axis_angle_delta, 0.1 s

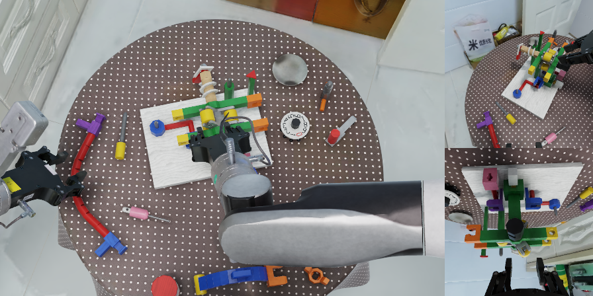R 448 26 179, 65 22 -73, -28 96 4, 35. L 376 243 187, 51 -45 -73, -66 -75 0, 35. Camera 123 -6 1075, 32 2 -95, 6 -100 0

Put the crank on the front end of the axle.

right position: -1.3 -2.5 1.2; rotation: 0.85 0.52 0.00 17.7; gripper: 3.6
left position: 0.0 0.0 0.0; gripper: 3.6
